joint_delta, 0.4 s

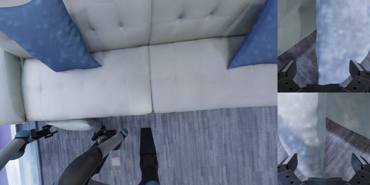R joints -131 -17 123 -241 -79 19, 221 272 271, 31 64 -70, 62 -70 -36, 85. L joints -117 -23 76 -108 -120 115, 261 776 254, 22 -67 -71, -72 -60 34, 85. Camera 587 -251 1096, -1 5 -100, -9 -99 -5

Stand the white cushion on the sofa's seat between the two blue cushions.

R550545391562467531483 L480499586404486483483
